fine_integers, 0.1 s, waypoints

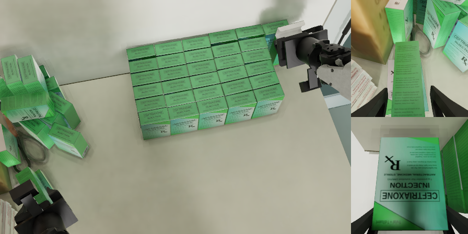R 697 -318 99, 74 7 -67, -11 99 -2, 67. L 426 309 91, 75 30 -59, 37 -93 0, 50. Camera 171 68 1002, 39 -8 -92, -19 -98 0
69667,-31849,9924,-1344,22953,339,6707,42557,30920,9136,-26041,-5042,-13291,5035

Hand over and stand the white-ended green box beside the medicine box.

69474,-31837,9036,-1418,23064,305,6419,42803,31134,7877,-26303,-4990,-12869,4564
